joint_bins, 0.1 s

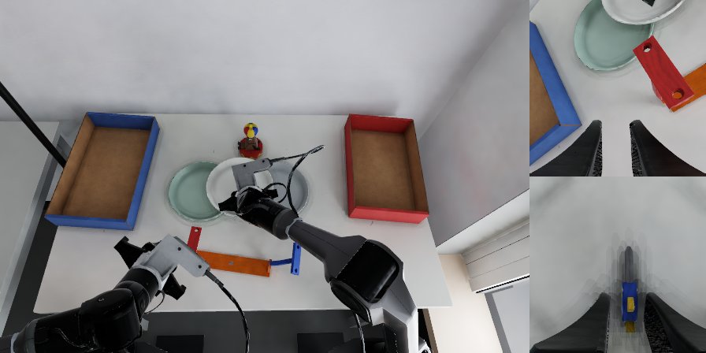R joints 46 120 -84 -24 37 47, 371 26 46, 45 14 -88, 29 -96 0, 27. L joints -73 51 -41 43 69 -39, 185 183 191, 65 0 -76, -52 -73 -44, 22. Camera -3 1 850, 48 -3 -87, 1 -100 3

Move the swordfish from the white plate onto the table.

128 128 127 129 128 126 76 128 128 128 128 128 129 60
